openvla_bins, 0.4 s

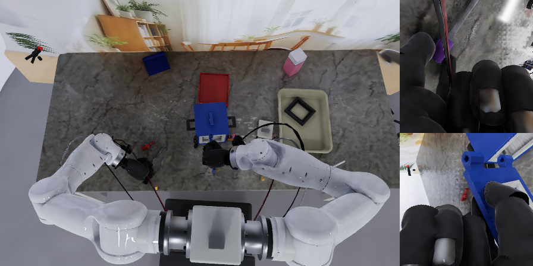R 43 60 1113, -5 -18 98, 99 -10 3, 7, tips -1 -137 205, 3 -142 191, -25 -123 111, 3 -113 108, 6 -116 93. L -226 154 1294, 13 17 98, 82 53 -20, 20, tips 18 140 195, 28 165 186, -4 137 98, 19 125 96, 23 129 78. Camera 1277, 0 -34 -94

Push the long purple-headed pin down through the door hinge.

128 128 128 128 128 128 0 128 128 128 128 128 128 128 128 128 128 128 128 128 128 128 128 128 128 129 128 128 0 131 131 126 129 123 125 128 128 128 128 128 128 128 128 128
